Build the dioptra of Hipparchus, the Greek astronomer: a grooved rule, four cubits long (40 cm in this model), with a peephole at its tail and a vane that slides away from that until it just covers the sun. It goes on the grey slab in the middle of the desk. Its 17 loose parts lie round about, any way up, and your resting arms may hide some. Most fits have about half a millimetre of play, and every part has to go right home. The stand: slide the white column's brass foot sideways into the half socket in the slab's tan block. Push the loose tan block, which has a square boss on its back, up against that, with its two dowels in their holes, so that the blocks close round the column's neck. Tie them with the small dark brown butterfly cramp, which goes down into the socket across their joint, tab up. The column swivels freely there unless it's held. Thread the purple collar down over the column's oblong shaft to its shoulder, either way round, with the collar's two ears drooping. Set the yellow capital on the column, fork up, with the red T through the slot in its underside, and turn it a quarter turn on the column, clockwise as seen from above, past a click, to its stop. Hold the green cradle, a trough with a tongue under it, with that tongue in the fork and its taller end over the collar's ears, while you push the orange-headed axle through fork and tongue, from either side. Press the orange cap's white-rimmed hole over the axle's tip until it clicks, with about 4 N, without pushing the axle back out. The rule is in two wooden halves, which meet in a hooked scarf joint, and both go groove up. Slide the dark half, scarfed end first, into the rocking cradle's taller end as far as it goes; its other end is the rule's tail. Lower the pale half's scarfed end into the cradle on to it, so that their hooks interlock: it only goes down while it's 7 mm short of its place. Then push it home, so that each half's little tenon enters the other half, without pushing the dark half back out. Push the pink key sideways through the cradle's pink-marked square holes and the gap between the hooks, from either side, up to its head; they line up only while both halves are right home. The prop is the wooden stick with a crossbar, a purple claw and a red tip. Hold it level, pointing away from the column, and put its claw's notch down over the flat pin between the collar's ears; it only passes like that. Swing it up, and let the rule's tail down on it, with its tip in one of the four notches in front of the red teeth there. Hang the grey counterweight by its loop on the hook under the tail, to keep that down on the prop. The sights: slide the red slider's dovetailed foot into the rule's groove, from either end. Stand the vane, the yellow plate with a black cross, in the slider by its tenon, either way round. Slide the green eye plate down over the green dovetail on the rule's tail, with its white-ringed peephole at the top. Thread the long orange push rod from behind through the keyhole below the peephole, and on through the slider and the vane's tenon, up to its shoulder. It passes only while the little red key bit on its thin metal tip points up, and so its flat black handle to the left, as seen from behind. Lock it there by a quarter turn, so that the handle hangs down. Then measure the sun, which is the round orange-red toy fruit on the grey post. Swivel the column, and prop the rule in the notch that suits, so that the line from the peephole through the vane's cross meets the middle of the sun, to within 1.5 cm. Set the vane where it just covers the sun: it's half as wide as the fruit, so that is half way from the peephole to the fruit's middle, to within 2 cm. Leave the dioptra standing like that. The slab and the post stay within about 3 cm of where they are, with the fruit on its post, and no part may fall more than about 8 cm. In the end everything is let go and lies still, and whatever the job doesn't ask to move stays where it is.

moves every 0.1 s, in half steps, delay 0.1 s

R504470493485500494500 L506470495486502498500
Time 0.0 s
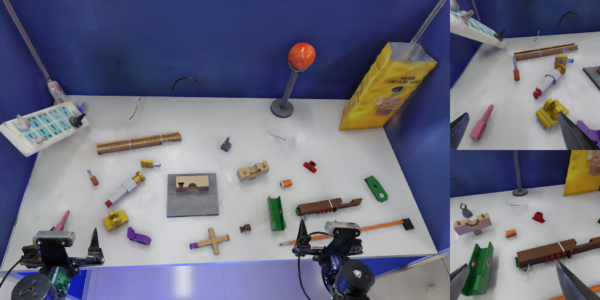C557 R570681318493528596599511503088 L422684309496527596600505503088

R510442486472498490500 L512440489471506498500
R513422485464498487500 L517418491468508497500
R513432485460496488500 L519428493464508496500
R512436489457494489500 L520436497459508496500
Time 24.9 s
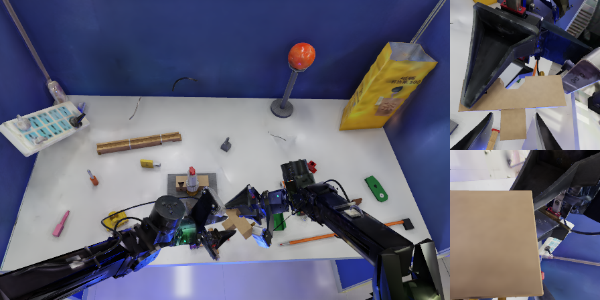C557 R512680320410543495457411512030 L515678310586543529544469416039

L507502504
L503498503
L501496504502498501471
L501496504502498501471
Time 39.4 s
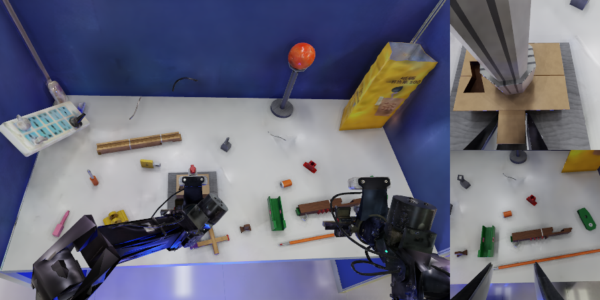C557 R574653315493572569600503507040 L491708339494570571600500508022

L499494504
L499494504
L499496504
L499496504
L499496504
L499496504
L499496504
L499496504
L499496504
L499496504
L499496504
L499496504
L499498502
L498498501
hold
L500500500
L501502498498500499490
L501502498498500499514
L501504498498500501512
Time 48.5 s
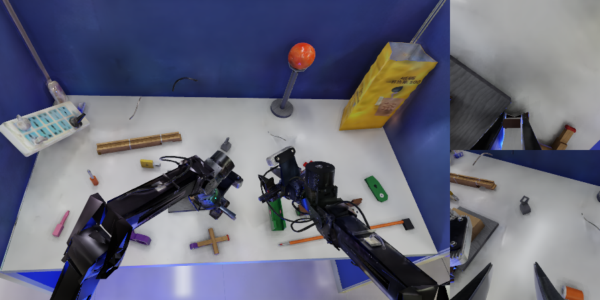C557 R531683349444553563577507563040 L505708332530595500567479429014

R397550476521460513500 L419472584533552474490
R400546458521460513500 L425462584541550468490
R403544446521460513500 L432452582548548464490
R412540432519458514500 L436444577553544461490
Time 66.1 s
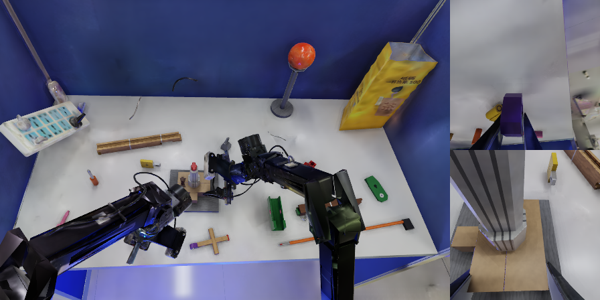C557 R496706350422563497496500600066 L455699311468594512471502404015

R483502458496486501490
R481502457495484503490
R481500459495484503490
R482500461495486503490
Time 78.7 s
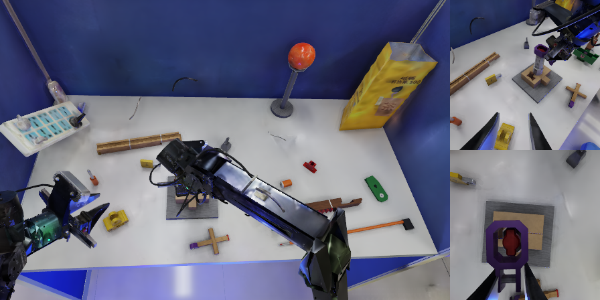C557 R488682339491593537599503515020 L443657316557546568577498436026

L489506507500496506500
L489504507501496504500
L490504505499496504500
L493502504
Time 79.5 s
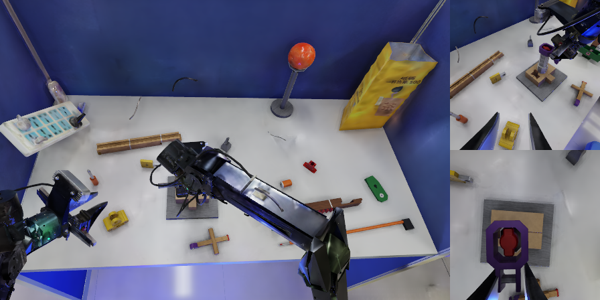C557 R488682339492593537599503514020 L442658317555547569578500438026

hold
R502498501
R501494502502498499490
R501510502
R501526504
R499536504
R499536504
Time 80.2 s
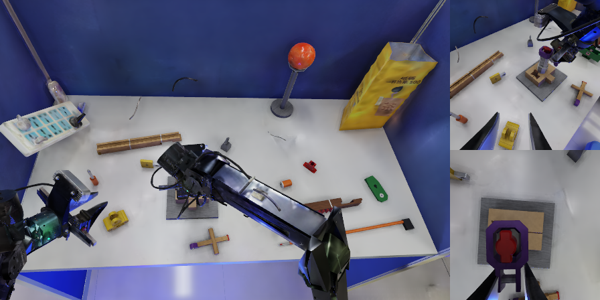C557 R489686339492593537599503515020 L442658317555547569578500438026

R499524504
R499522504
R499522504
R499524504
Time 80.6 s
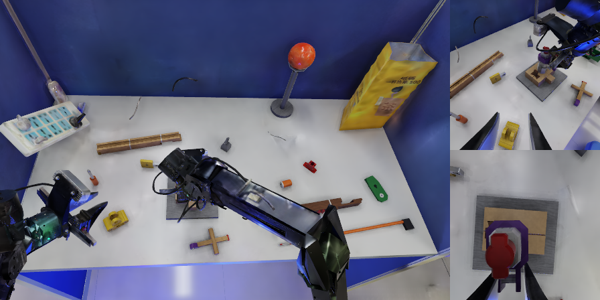C557 R489691339492593537599503514020 L442658317555547569578500438026

R499516502
R499512502
R501512502
R502516501500500500490
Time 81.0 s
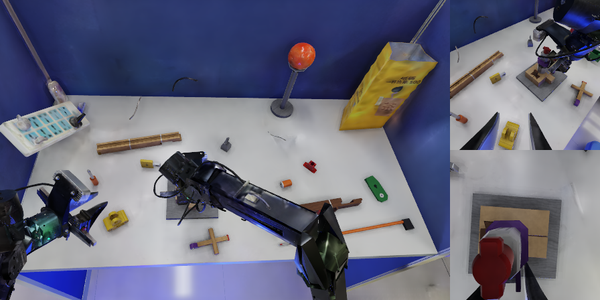C557 R489694339492592537599503514020 L442658317555547569578500438026

R502516501
R500518500498498499490
R500512500
R500508500
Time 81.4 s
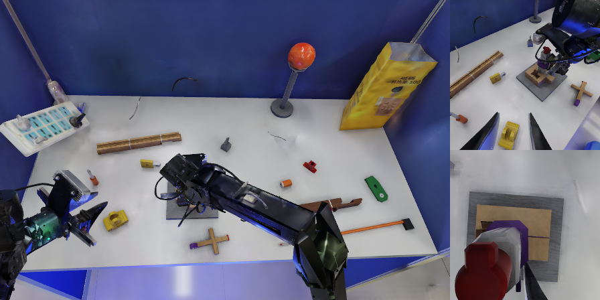C557 R489696340492592537599503514020 L442658317555547569578500438026

R501506498
R501506498
R501506498
R501506498
R501506496
R501506496
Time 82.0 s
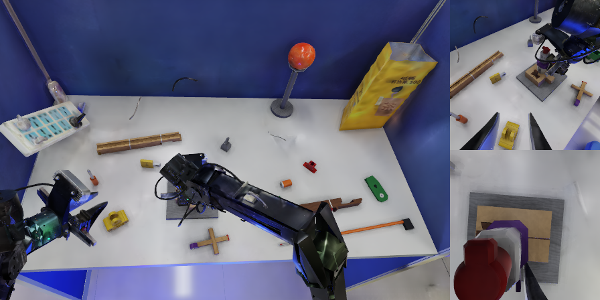C557 R489696340491592537599503515020 L442658317555547569578500438026

R501506496
R501506496
R501504498
R502504499
R502504499
R501504498
R501504498
R506500500500478500490 L499534510478482496512
R510498503500458500490 L500570521455466491512
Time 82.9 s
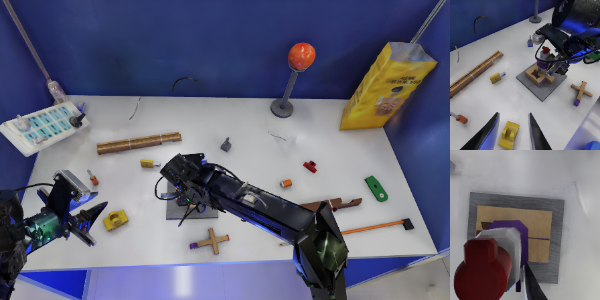C557 R489696340490592538598503519020 L442660318554550568580497440031

R506498502500464500514 L497592524442452491520
R502498501501482498511 L496598520443446494514
R499494504502496499508 L495596511448440499522
R493482508506500502500 L493596508451436504515
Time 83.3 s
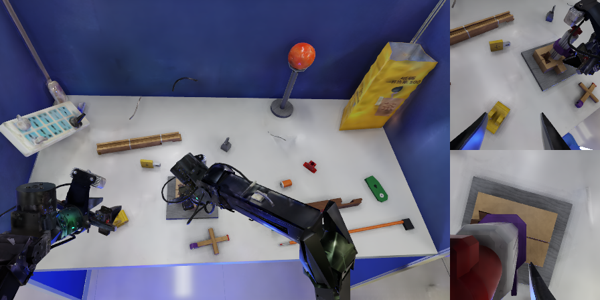C557 R491698338486594532594503533031 L443677320536572559593478470057

R493480508519500508500 L489592501459432511524
R493478508530502511500 L488588497468428516517
R492476512538502513500 L485576494483424522515
R491472516542504514500 L482570490492422527507
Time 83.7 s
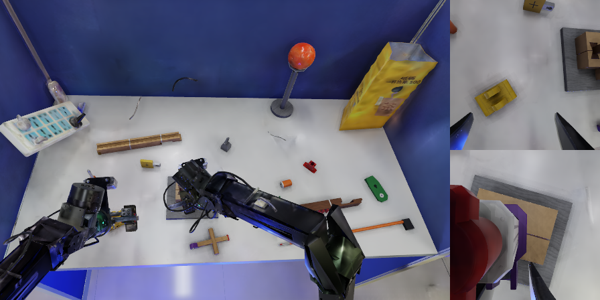C557 R491699337482589541594503534031 L444694319505587549598486515083

R492472519541504516500 L482552490512424531500
R490472518541504516500 L482538490526428533500
R490470518541504516500 L485516495523454521500
R491470516541504516500 L484502499514476510500
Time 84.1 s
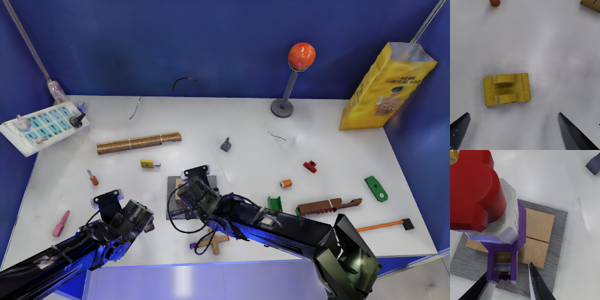C557 R491699338477578558594502535031 L443703317471581551587500550086

R492468514541506516500 L487496500505490504500
R492466514541506516500 L490498499503496505500
R492466514541506516500 L490498499
R494466515541504516500 L490498499
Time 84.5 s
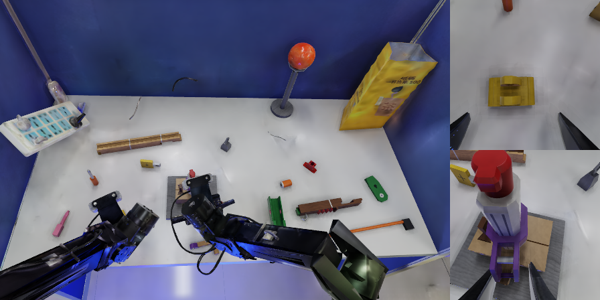C557 R490698338472563573594501535031 L443702318469580552585499553086

R494466513540504518500 L492500498
R495470511539506518500 L495500496
R495470509539506518500
R498468508539506518500
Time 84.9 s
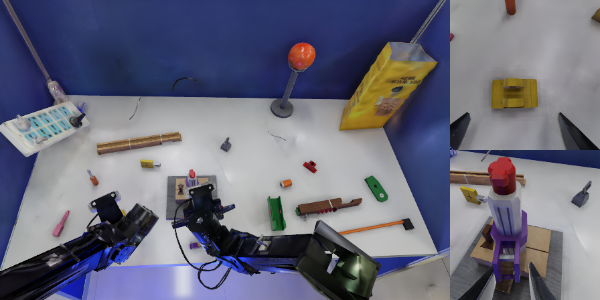C557 R490697338468544584594501535031 L442702318467579552585500553086

R498468508540506518500
R498466508542506519500
R498466506544506519500
R499464504546506522500
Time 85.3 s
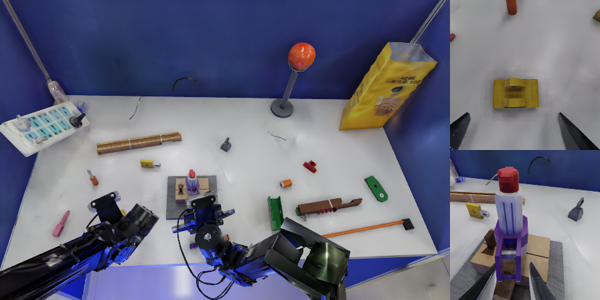C557 R490696339467523591594499535031 L441702317467579552585500553086

R501466502530504517500
R501466502517504511500
R501472504508504509479
R501482502505504506479
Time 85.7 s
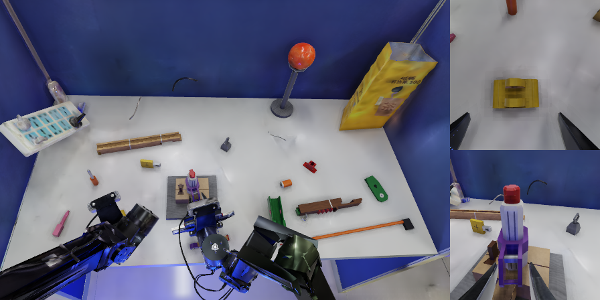C557 R490694339466510594594500534022 L441702317467579552585500553086

R501484502503504505488
R499484502503502505490
R499486502503502505490
R500490500503502505490
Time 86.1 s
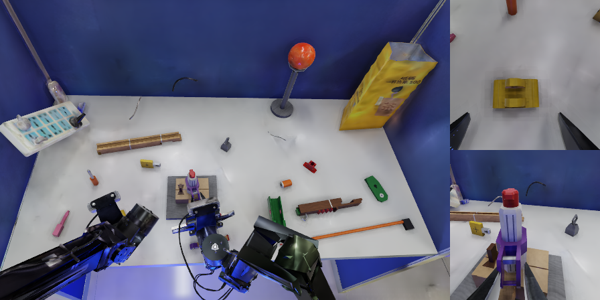C557 R490693339467509594594500533020 L441702317467579552585500553086

R502492501
R502494501
hold
hold
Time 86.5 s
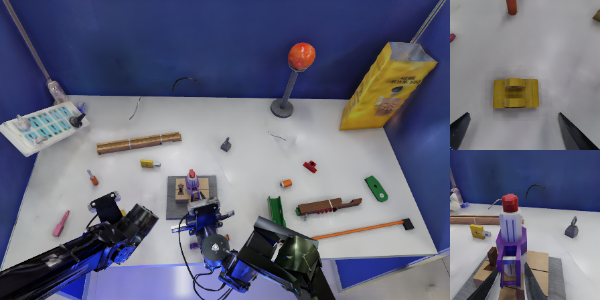C557 R490692339467508594594501533020 L441702317467579552585500553086

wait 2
L495516511
L487530521
L486536527501500498500
L490534526
L496528520
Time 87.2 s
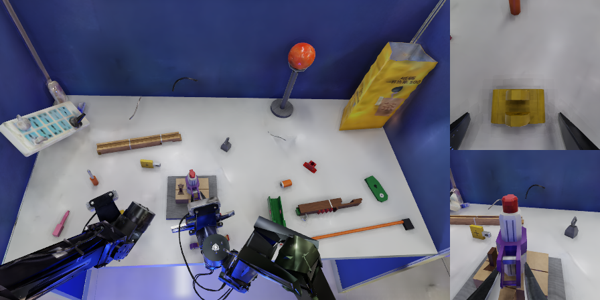C557 R490692339467508594594501533020 L438708321466578552584501555086

L499522516
L503512509
L505508506
L506504502499502498463
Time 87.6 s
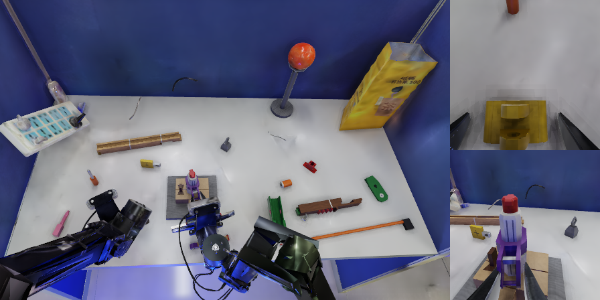C557 R490692339467508594594501533020 L437710323466578552584500555086

L506504502499500498463
L506504502499500498476
L504504501499502498490
L504504499499502498490
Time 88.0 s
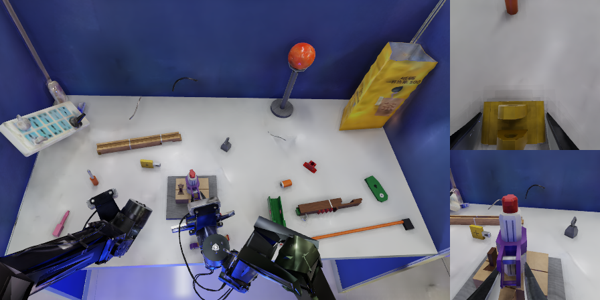C557 R490692339467508594594501533020 L438710323466578552584500555060

L504504499499502498490
L504472499
L504440499
L498446499
L494476498
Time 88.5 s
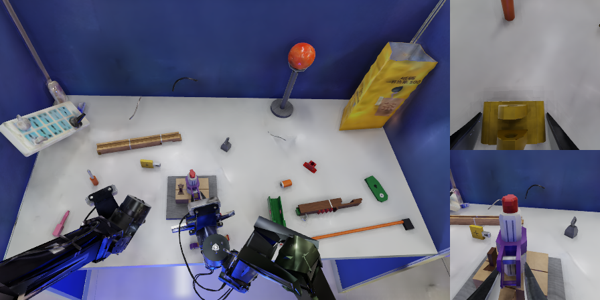C557 R490692339467507594594501533020 L439703324469579552584498554060

L493496496
L496494501
L498494501
L498494501
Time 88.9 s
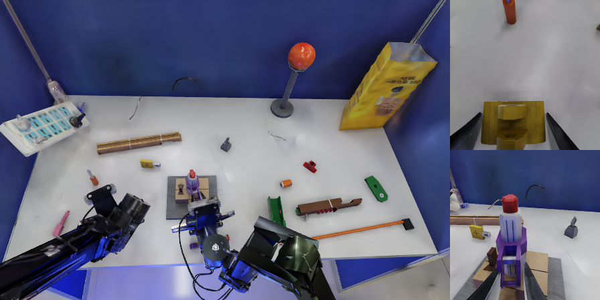C557 R490692339467507594594501533020 L438703323468580551584499554060

L497494503
L497494503
L497494503
L498496501
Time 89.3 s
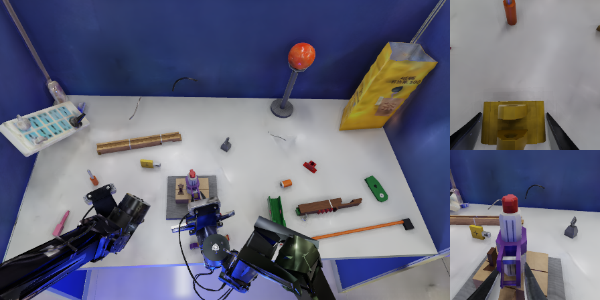C557 R490692339467507594595501533020 L438703323468579551584500554060

hold
hold
hold
R500506500 L527474522500504500490
R500510500 L554448543500508500490
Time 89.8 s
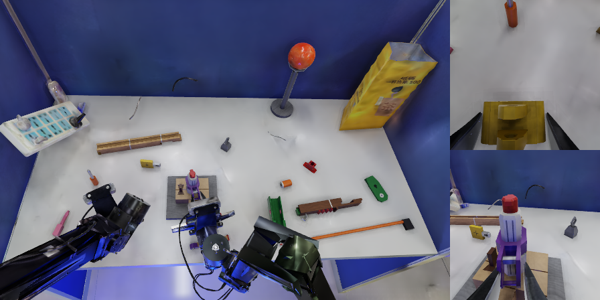C557 R490692339467507594595501533020 L439701324467579552585500553060

R500514500 L573434551500510500490
R500518500 L569436541497510503490
R500514500 L567436534497510503490
R500508500 L568434531499510504490
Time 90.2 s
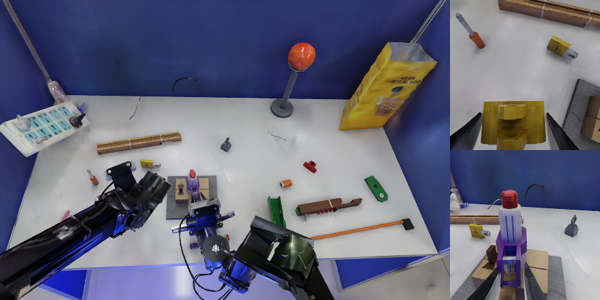C557 R490694339467507594595502533020 L454686335472578556589499547060

R500506500 L570432525499510504490
R498506499 L571430521499512502490
R498506499 L574438518498512501490
R500506500 L581446516497512503490
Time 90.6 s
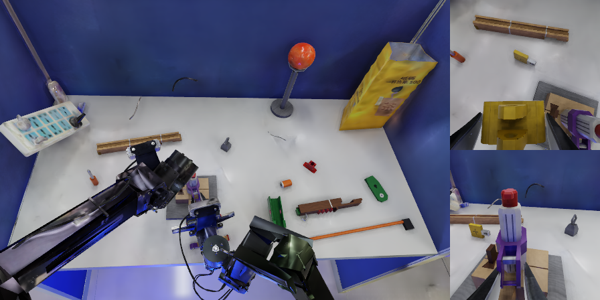C557 R490694339467507594595502532020 L469672340476577559592498539060

R500506500 L581470514497512503490
L580486513499510504490
L571506515499508502490
L564518515499506502490
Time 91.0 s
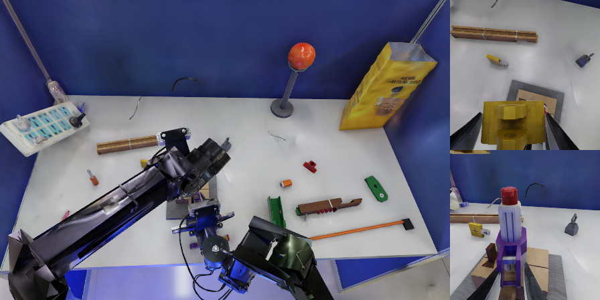C557 R490694339467507594595502532020 L485668344480577560595500532060

L539532509
L517542505
L505528504
L503514505
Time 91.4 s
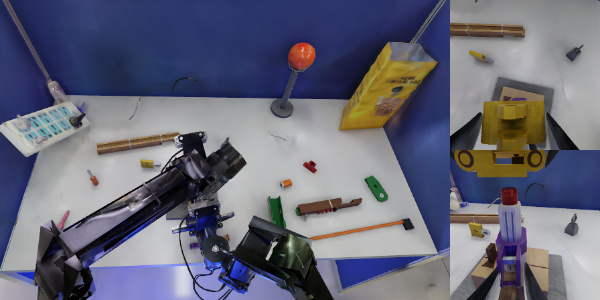C557 R490694339467507594595502533020 L490673344481578560595501530060

L501502502
hold
hold
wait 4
L498504501
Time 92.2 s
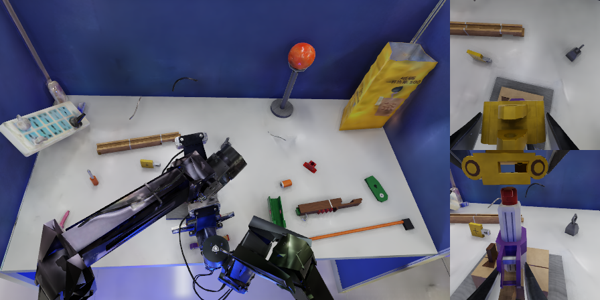C557 R490694339467507594595502533020 L490673345481577560595500530060

L498504501
L498510501
L500514500
L500510500
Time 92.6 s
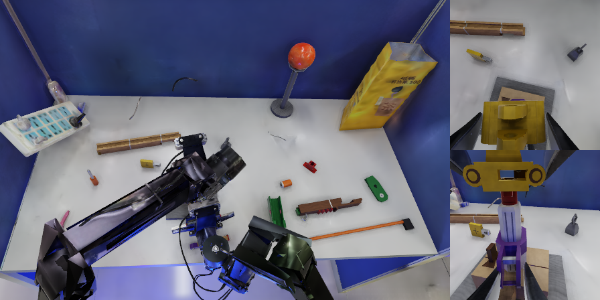C557 R490694339467507594594502533020 L490675345480577560595501531060

L502508499
L502512499
L502512499
L502512499498502499490
